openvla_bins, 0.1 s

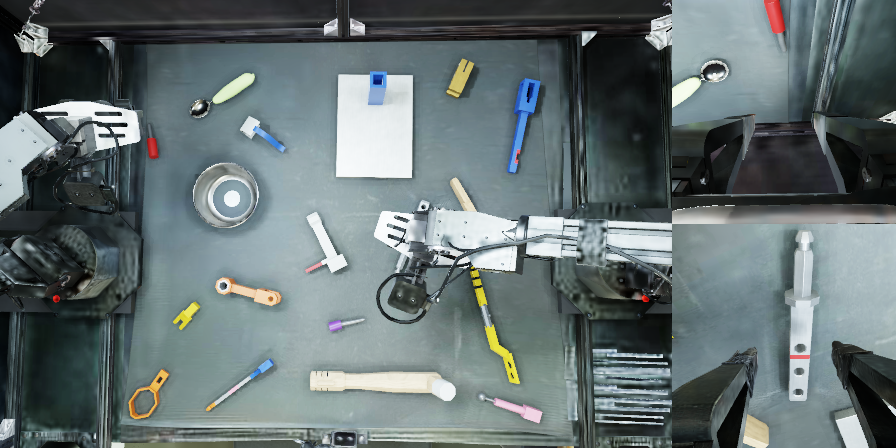R 140 30 792, 3 12 99, -94 -34 7, 44. L -351 -176 733, -3 -33 94, -100 1 -3, 44. Camera 855, -2 -8 -100

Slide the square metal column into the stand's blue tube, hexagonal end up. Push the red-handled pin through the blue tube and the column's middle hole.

128 128 128 128 129 128 177 129 131 137 124 130 121 180
